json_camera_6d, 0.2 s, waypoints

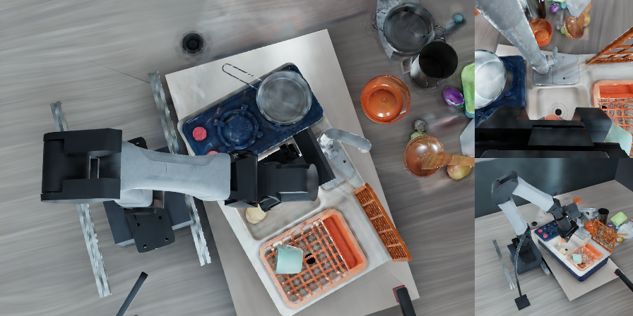R 58 46 1422, 38 -9 92, 44 89 -10, 28. Camera 1525, 0 -14 -99
{"arm": {"position": [0.058, 0.046, 1.422], "rotation": [0.814, -0.441, -0.378, 0.439, 0.893, -0.096], "gripper": 0.028}}

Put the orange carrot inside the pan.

{"arm": {"position": [0.067, 0.025, 1.362], "rotation": [0.782, -0.445, -0.437, 0.438, 0.891, -0.124], "gripper": 0.024}}
